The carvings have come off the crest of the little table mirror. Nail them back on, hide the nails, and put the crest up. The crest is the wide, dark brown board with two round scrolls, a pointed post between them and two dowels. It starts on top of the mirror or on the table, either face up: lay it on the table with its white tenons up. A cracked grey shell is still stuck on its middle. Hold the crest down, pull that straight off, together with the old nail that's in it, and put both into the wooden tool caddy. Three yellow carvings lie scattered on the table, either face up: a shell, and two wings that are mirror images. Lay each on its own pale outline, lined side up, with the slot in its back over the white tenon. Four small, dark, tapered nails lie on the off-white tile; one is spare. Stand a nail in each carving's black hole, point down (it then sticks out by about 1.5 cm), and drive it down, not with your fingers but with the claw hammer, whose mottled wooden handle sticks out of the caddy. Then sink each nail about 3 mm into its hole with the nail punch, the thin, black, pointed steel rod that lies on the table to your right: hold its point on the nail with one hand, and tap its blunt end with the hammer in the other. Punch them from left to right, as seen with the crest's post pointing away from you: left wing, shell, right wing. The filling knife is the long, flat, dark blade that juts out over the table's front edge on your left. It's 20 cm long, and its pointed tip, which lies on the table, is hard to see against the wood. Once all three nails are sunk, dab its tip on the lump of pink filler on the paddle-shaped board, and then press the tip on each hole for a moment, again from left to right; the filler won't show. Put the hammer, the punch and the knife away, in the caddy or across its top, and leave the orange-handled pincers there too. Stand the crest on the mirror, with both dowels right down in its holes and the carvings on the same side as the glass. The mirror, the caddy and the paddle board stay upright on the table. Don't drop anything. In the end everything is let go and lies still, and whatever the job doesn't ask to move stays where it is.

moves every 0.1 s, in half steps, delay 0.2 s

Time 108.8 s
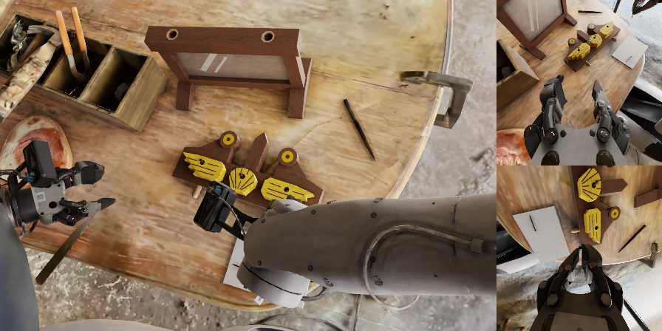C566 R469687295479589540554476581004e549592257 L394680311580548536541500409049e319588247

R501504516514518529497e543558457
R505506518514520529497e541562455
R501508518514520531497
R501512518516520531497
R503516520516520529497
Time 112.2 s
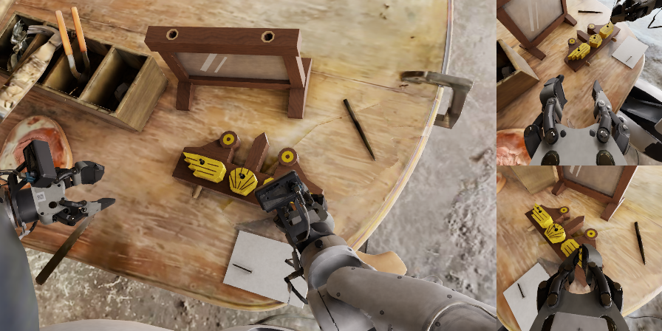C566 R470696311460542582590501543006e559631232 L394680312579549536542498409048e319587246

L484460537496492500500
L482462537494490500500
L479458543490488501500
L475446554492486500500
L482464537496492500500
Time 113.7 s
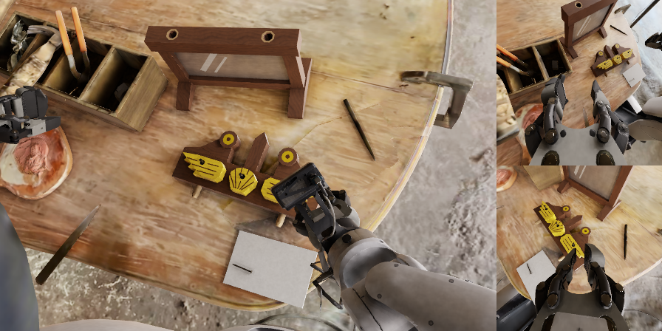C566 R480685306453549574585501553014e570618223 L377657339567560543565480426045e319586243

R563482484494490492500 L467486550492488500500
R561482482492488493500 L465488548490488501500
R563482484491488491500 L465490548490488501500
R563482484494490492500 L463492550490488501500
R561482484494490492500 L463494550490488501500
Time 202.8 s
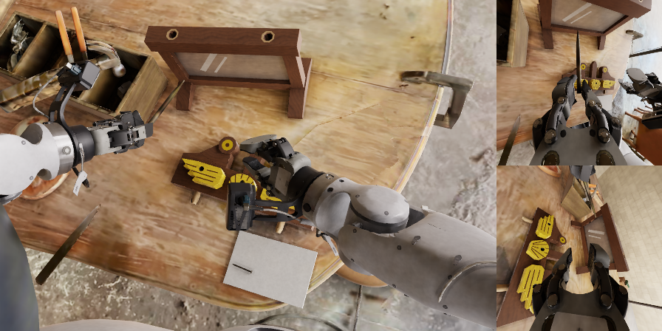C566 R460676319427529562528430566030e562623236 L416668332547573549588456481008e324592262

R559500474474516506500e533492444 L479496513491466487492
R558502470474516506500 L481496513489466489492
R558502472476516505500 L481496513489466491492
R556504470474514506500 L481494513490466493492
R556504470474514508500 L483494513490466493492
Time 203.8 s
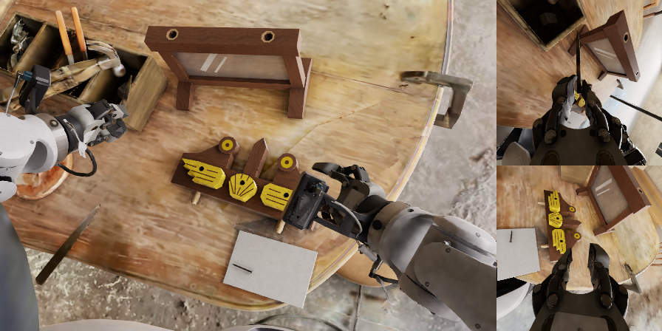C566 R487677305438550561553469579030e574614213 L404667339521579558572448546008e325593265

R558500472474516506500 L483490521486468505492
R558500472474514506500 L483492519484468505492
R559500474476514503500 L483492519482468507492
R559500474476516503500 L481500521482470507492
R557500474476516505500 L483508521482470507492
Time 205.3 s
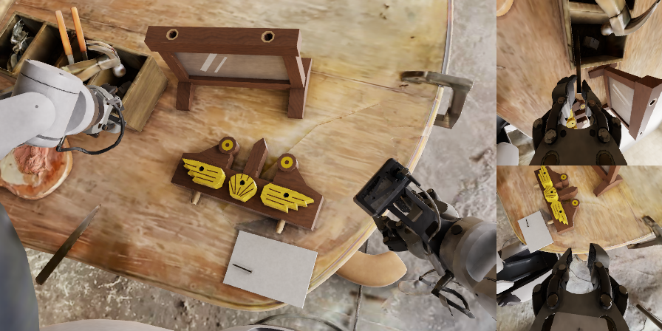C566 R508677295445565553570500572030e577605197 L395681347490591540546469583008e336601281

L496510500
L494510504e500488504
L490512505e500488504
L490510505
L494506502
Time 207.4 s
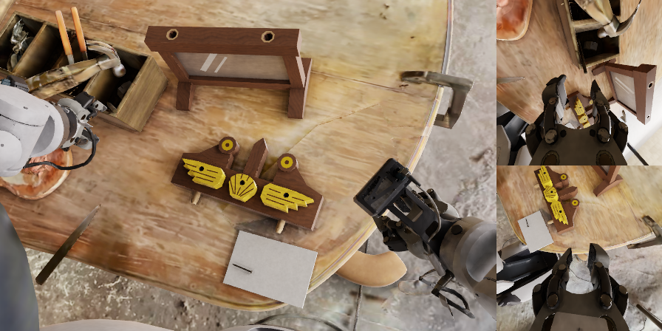C566 R508677295445565553570500572030e577605197 L387672339494586551564464568043e327593267

L457508455513528509500
L457510455513528509500
L459514450513530511500
L459518450511528511500
L459522448511528511500
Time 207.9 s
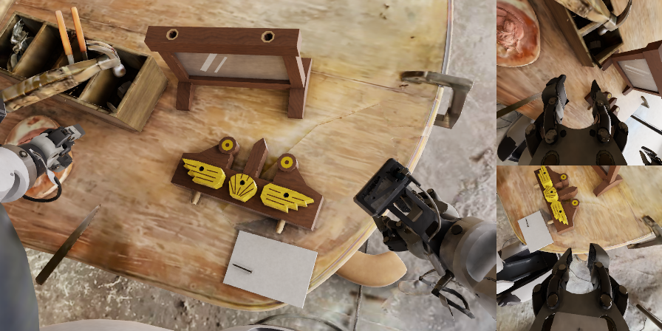C566 R508677295445565553570500572030e577605197 L376673330502577564583463542043e320585249

L461524450511528511500
L461528446511526509500
L461528448511524509500
L459528448511524511500
L463528450509524511500
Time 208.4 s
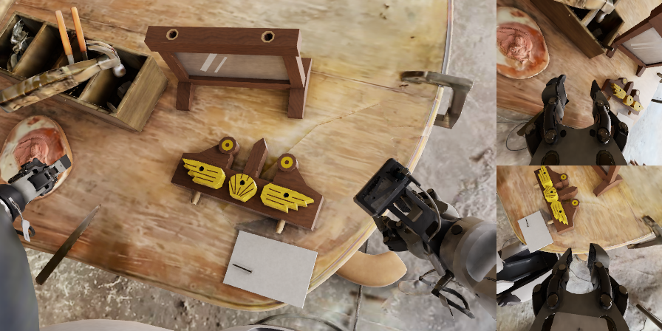C566 R508677295445565553570500572030e577605197 L369677320513569571592465517043e319577238

L463530450509524511500
L465530452511524511500
L465532450511524509500
L469534450509524509500
L471536452509522509500
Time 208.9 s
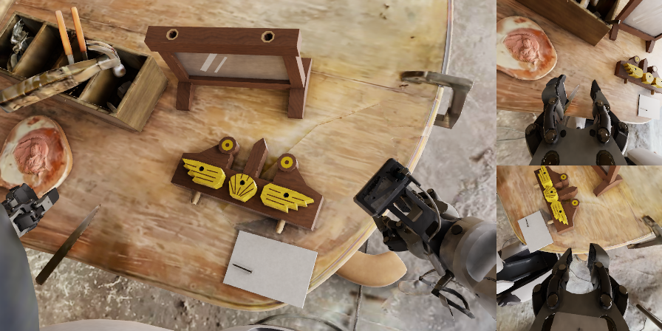C566 R508677295445565553570500572030e577605197 L361683309524562575596473491043e320573237

L475534451509522509500
L475536451509522509500
L475536451508522507500
L477538453508522507500
L477538453508520507500
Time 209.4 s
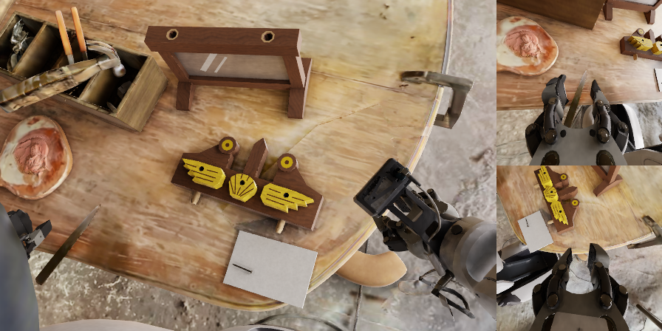C566 R508677295445565553570500572030e577605197 L354690297536555575593484467043e320578242

L477538453506520508500
L477540451506522508500
L479536457506520508500
L484532463506516508500
L488526471504512506500
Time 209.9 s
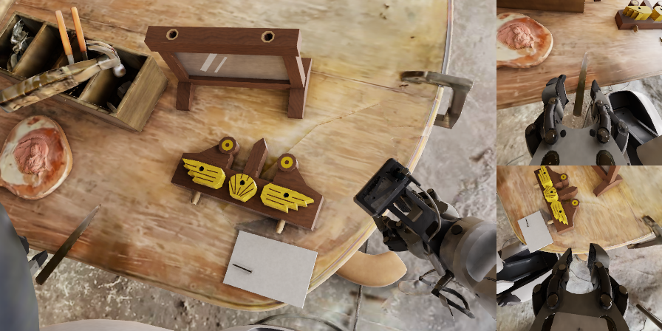C566 R508677295445565553570500572030e577605197 L349698288545552573587492451043e320586249

L495518480500508502500
L495512484502506502500
L495512484504508502500
L493514484502508504500
L493512486500506504500
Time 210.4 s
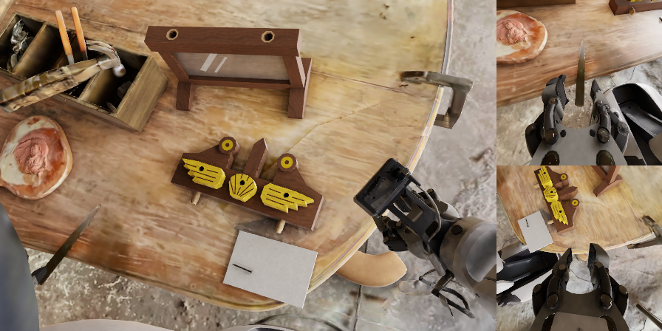C566 R508677295445565553570500572030e577605197 L347702282551550571582497443043e321593253

L495510486500504502500
L497510486502506502500
L495512488502506502500
L496510492
L498506496
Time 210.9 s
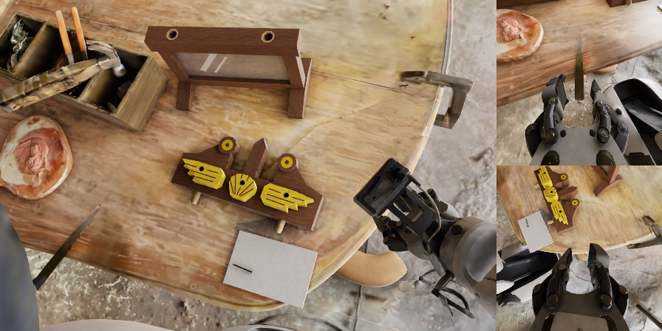C566 R508677295445565553570500572030e577605197 L345705279553549569579500439043e321597255

L500502498
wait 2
L502514502
L506524504
L506522504
L504518504
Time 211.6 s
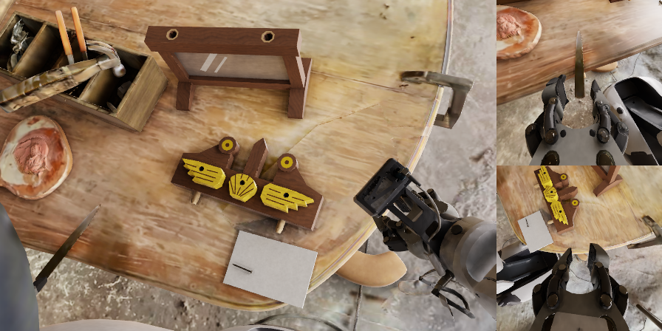C566 R508677295445565553570500572030e577605197 L346708279553550569579500439043e322600256

L504518506
L506516506
L504512504
L502512506
L502512506
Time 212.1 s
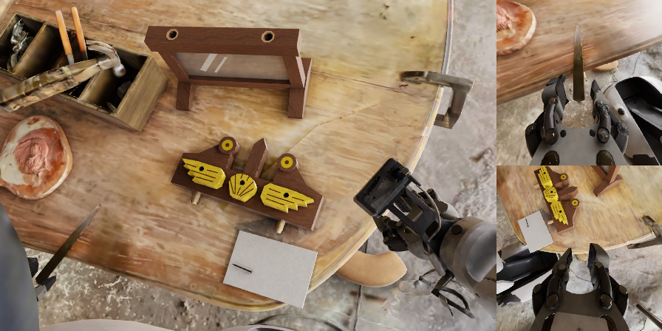C566 R508677295445565553570500572030e577605197 L347712280553550569579500439043e323605258

L504510506e500506494
L504506504e498500492
hold
L496500500500500502460
L498498500500500502460
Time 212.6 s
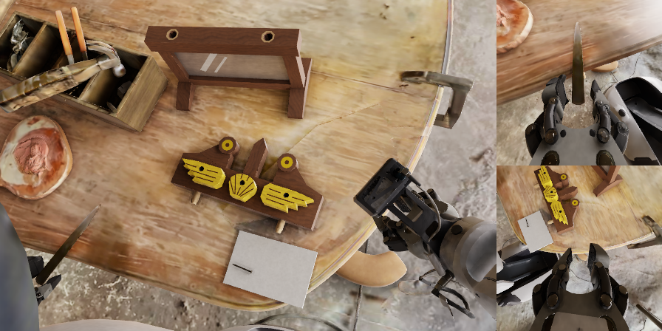C566 R508677295445565553570500572030e577605197 L347714281553550569579500439043e324606258

L498498502500500500469
L500498502500500500477
L500500502500502500477
L500500502500500500477
hold
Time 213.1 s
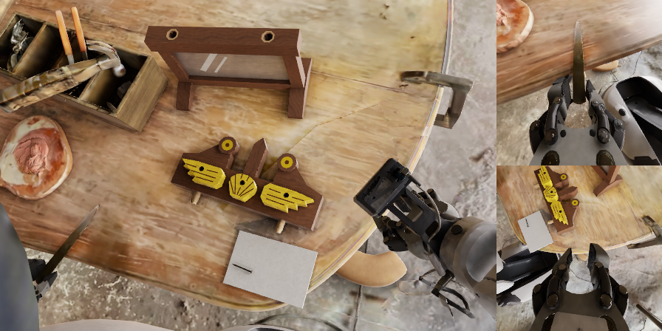C566 R508677295445565553570500572030e577605197 L347714280553550568579500439023e323605257

hold
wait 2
L496462506498496502490
L491426511494492506490
L474420528491482513490
L469432542485474515490
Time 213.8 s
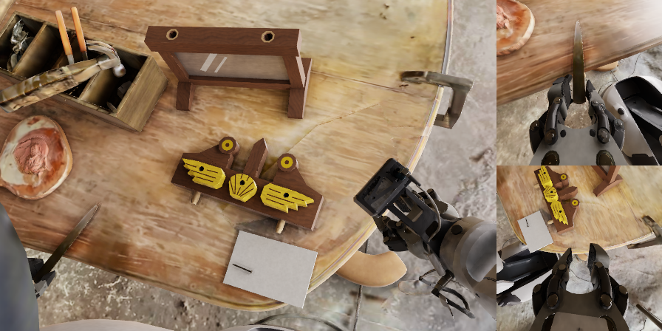C566 R508677295445565553570500572030e577605197 L346707281550553568580501440023e322597254

L467436548483472513490
L465436550483474513490
L465444550483478513490
L467448550483480511490
L469456546482486507490
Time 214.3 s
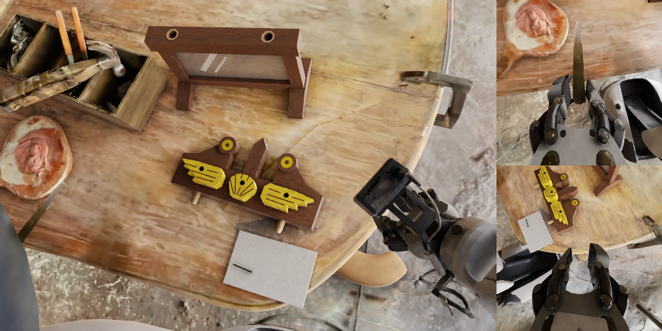C566 R508677295445565553570500572030e577605197 L338695290528570566591503458023e321572242

L471462542484490505490e515458489
L469466542484492505490e514468497
L470472538480494505490
L480480525490496505490
L480484525492500504490
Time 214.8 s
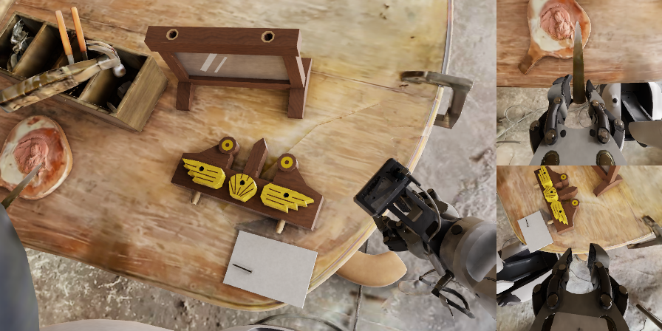C566 R508677295445565553570500572030e577605197 L329685300516583553595501469023e324561236

L479490521486500503490
L476486530488500505490
L485492517494500502490
L489496513496500500490
L489498511492500500490
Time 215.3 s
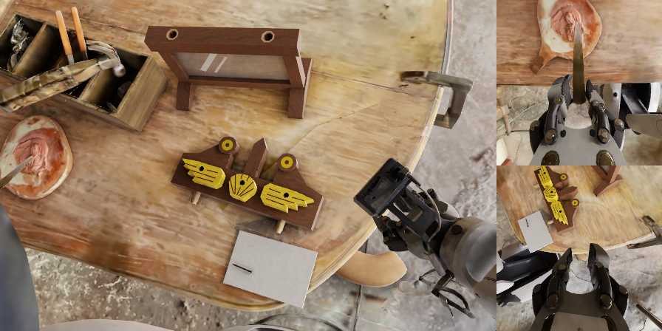C566 R508677295445565553570500572030e577605197 L325682306514587547595502469023e325559236

L489496515492502502490
L491496513494502502490
L491498511494500500490
L491498511494500500490
L491498511494502502490
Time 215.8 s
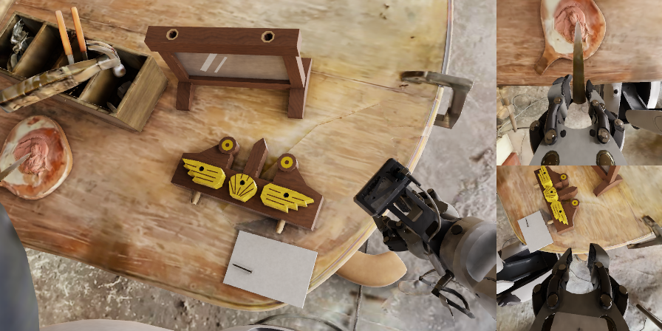C566 R508677295445565553570500572030e577605197 L323681308513590541595501468023e325560237

L494498506
hold
hold
hold
hold
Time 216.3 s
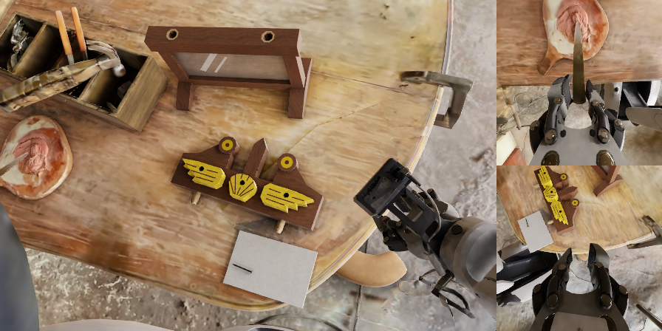C566 R508677295445565553570500572030e577605197 L321680310513591538594501467023e324561238

L500508498
L500514498
L500516496
L500516496
L500512496
L498508496
L498506494
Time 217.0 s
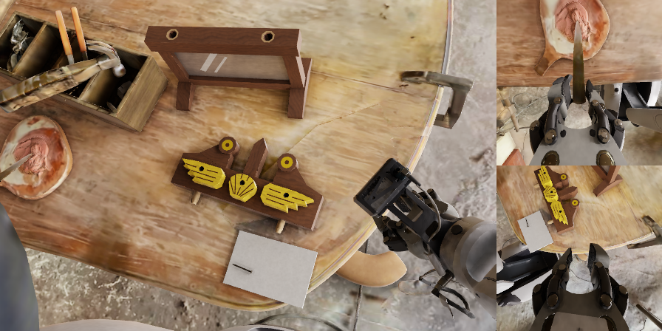C566 R508677295445565553570500572030e577605197 L322683310513591539594501467023e324562239

L498506494
L498506494
L498506494
L498506494
L498506494
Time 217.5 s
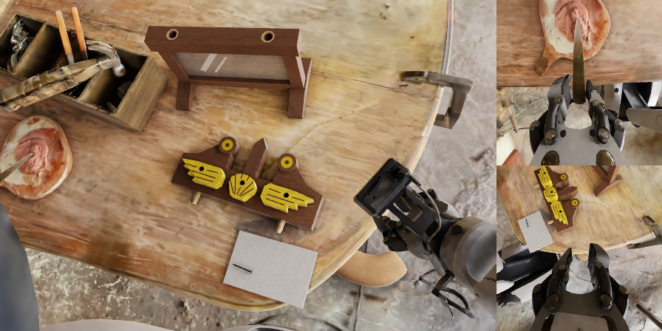C566 R508677295445565553570500572030e577605197 L322684309513591539594501467023e324562240

L498504494
L498504496
L498504496
L498502496
L514476501500506498490
L528450506498512496490
L545454515498520494490
L555470519498524492490
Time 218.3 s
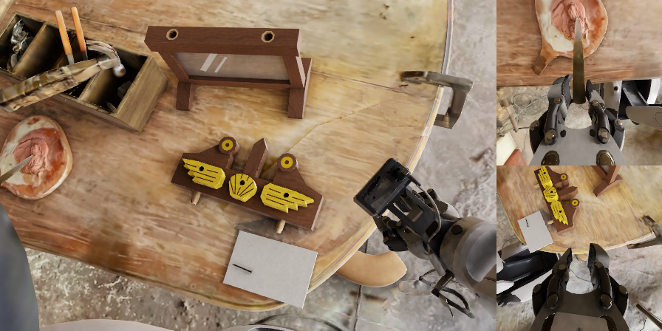C566 R508677295445565553570500572030e577605197 L324681308516592536593499463023e324562239

L561482514498526492490
L561484514498526492490
L563486514498524492490
L563486514500526494490
L565488514500526494490
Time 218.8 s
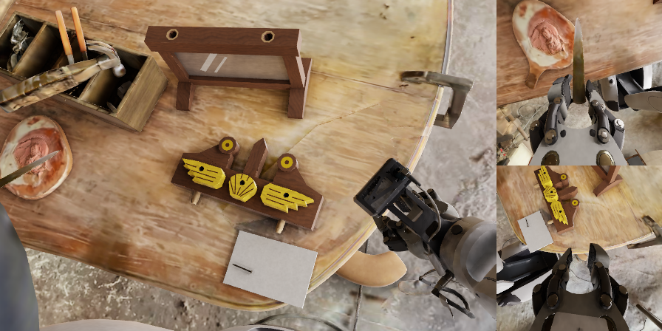C566 R508677295445565553570500572030e577605197 L338676311528592528583491444023e324561239

L565488514500526494490
L565490514500526494490
L563492514500526496490
L565492514502528496490
L565492512504528496490
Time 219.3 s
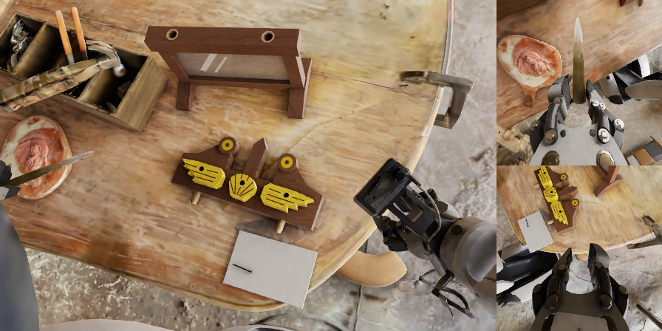C566 R508677295445565553570500572030e577605197 L353675313537591518567487427023e323566243

L565494512504526498490
L565496512504526498490
L567496512504526498490
L565498512504526500490
L565498512506526500490
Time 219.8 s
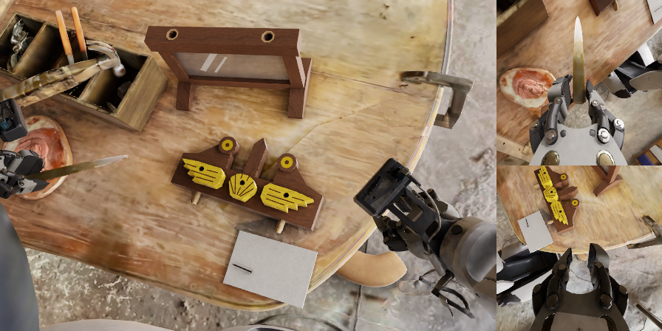C566 R508677295445565553570500572030e577605197 L368674315541591510548488413023e321573247

L565498514508526500490
L565500512508526500490
L567502512508524500490
L561502510508522502490
L553502509508520500490
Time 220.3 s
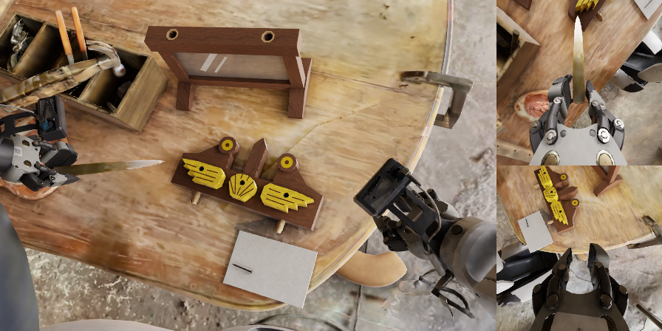C566 R508677295445565553570500572030e577605197 L382676317541591506528493404023e321582253

L543500509506516500490
L524498507504508500490
L520496507504506500490
L520498505504506500490
L524498505504508500490
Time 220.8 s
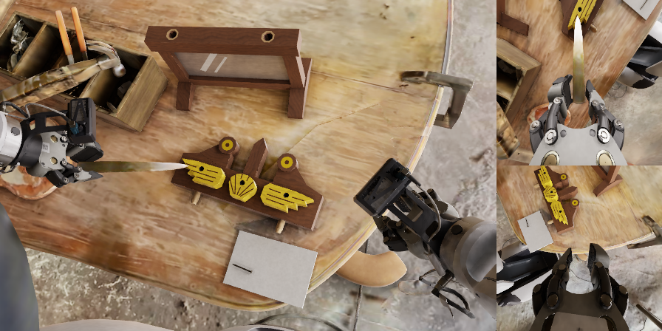C566 R508677295445565553570500572030e577605197 L390677319541591505517497402023e322590258

L520498505504508500490
L518498505504506500490
L516498505504506500490
L518498505504506500490
L514496505
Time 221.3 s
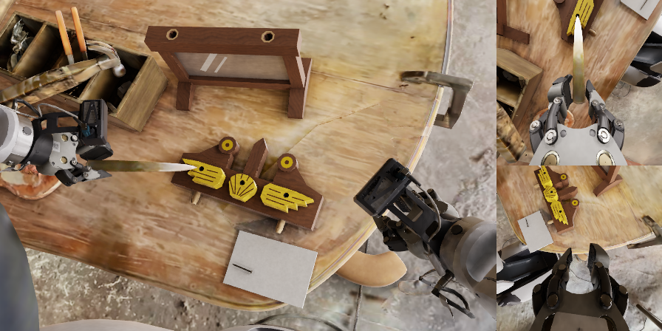C566 R508677295445565553570500572030e577605197 L395678319540591505512500401023e323593259

L508496504
L504494504
L504496504
L504496504
L502496502
L500496502
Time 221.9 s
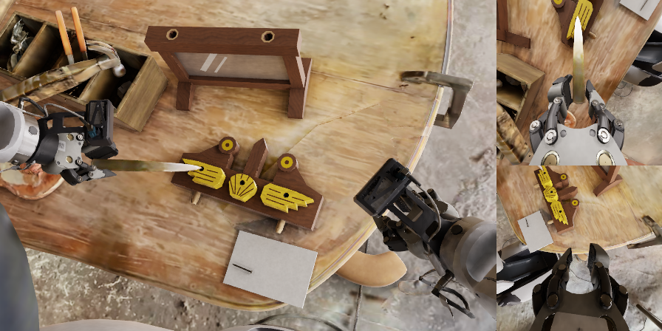C566 R508677295445565553570500572030e577605197 L396678319540591505510501401023e323594260

hold
hold
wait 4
L500504500498500502490
L500508500496498506490
L500512502496498506490
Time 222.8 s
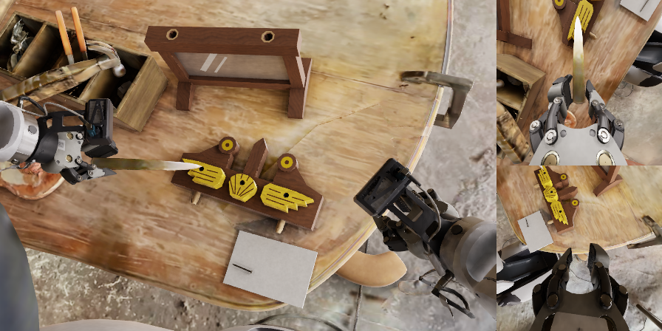C566 R508677295445565553570500572030e577605197 L396678320540591505510501401023e323594260

L500512502496498506490
L498510500
L500506500
L498506500
L496506500
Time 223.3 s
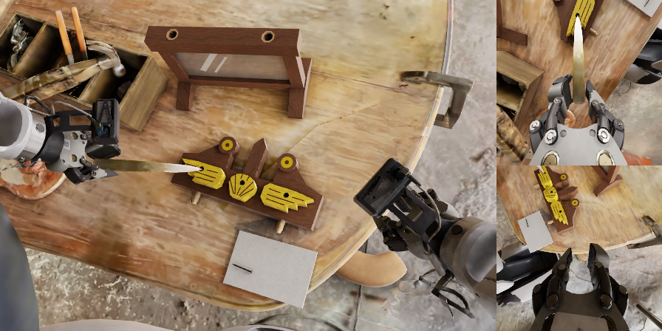C566 R508677295445565553570500572030e577605197 L396679320536593503511499401023e324597262

L496508498
L496508498
L494508498
L494508498
L494508498
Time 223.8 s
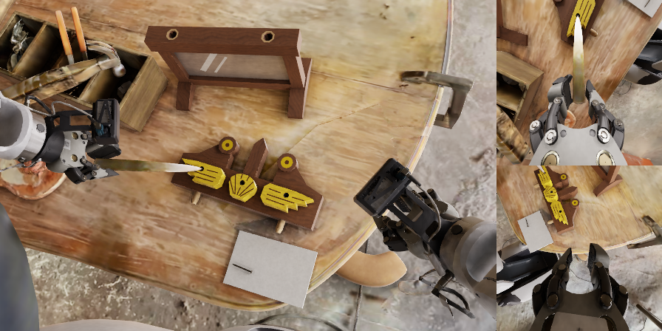C566 R508677295445565553570500572030e577605197 L396680320537593503511499401023e324597262

L494508498
L494506498
L496504498
L498504498
hold
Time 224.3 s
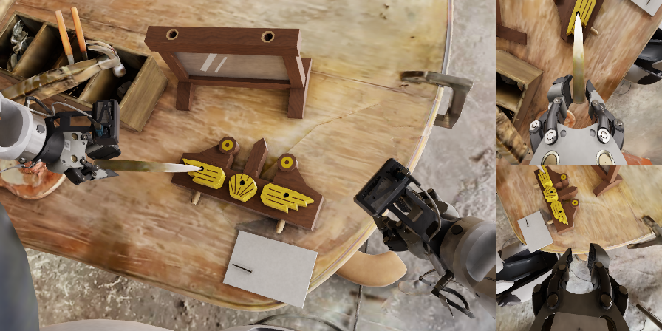C566 R508677295445565553570500572030e577605197 L395681320536593503511499401023e324597262

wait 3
L516484493
L529466488
L551470483500500500490
L559486482
L567496476498502498490
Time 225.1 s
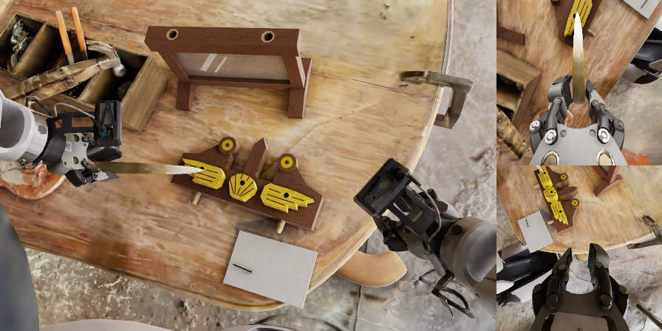C566 R508677295445565553570500572030e577605197 L399678318534594503513498401023e325598263

L561496476
L543494485
L533496488500502500490
L533496490
L537494486
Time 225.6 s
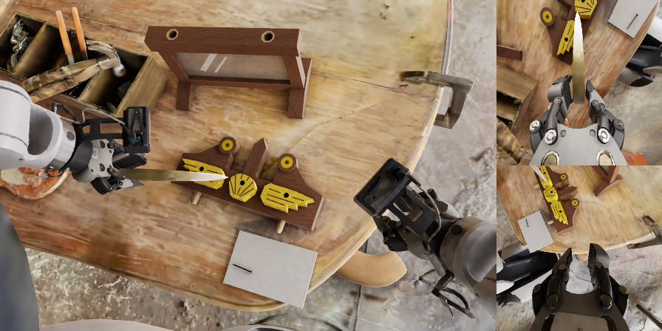C566 R508677295445565553570500572030e577605197 L410678313532595502514497401023e327603267

L529496490
L518496495
L510500499
L506506500
L506510500
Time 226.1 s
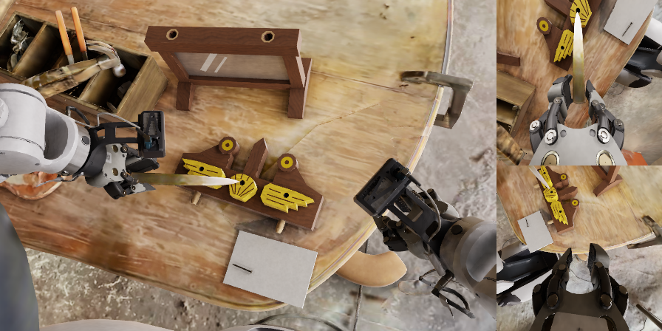C566 R508677295445565553570500572030e577605197 L415678311533595501513497401023e329606269

L506510500
L504506500
L500504500
hold
L498502500e502508498
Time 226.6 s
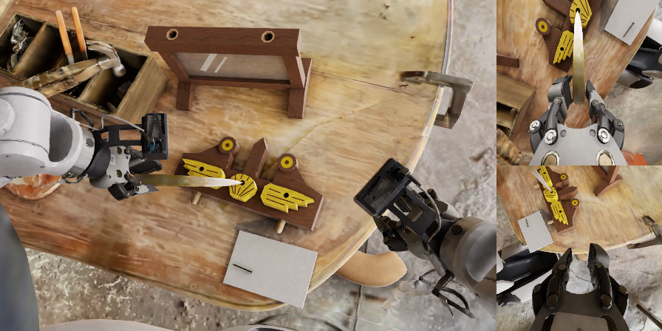C566 R508677295445565553570500572030e577605197 L415680311533594502512497401023e329607269

L498502500e500508496
L498502500
L498502500
L500502502
hold
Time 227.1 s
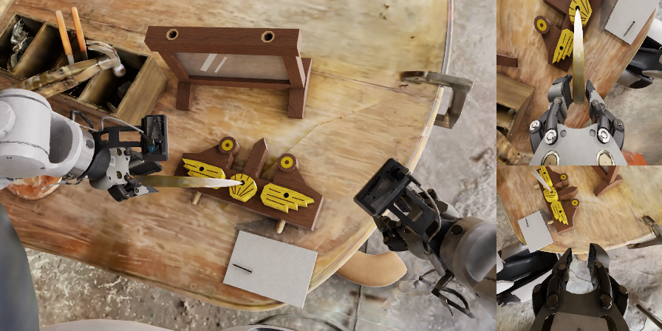C566 R508677295445565553570500572030e577605197 L415681311533594501512497401023e329608269

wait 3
L516480497498498502490
L531462490
L551468485500500500490
L561486482500500500490
L565498476498502502490
